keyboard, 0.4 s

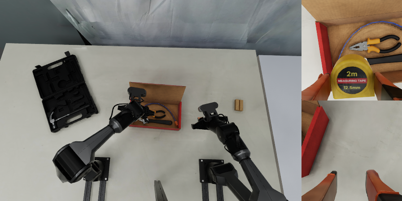R 258 832 172, -10 91 40, 97 0 24, 36. L -57 809 205, 8 98 20, 98 -4 -18, 55. Camera 971, 0 95 31, 100 0 0

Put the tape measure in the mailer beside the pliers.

R> x1 L> d42 f18 s6 e4 j2 x7
